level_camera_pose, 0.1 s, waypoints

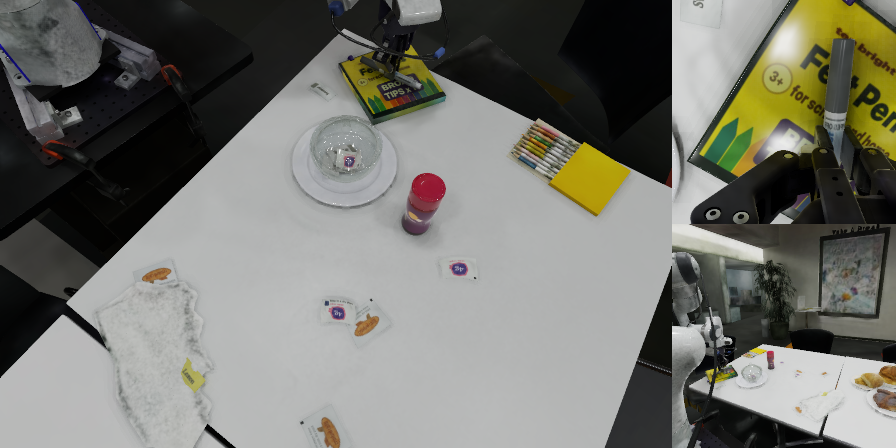R 112 618 653, 0 100 2, 55 -2 83, 14. Camera 653, 1 89 45, 100 -1 0
R528654413500600502555498583014

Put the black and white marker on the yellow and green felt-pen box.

R528654413500600501555499583040
